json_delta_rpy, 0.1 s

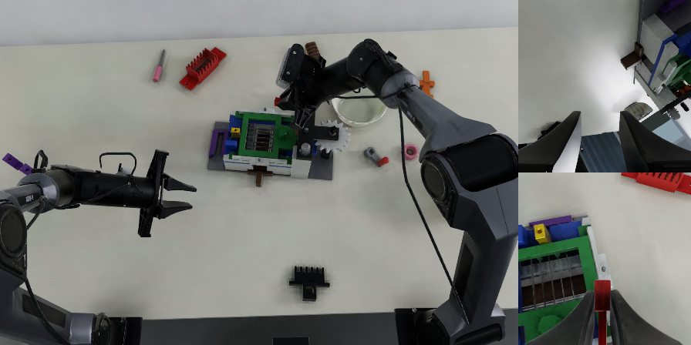R 444 -48 132, 22 59 -77, 94 -35 1, 11. L 252 152 98, 11 -78 -61, 82 -28 51, 29. Camera -17 -1 830, 40 1 -92, -2 -100 -2

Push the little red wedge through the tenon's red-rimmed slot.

{"right": {"position": {"x": 0.2, "y": -2.2, "z": -1.2}, "rotation": {"roll": 0.4, "pitch": 0.0, "yaw": 0.0}, "grip": 0.00}, "left": {"grip": 0.28}}
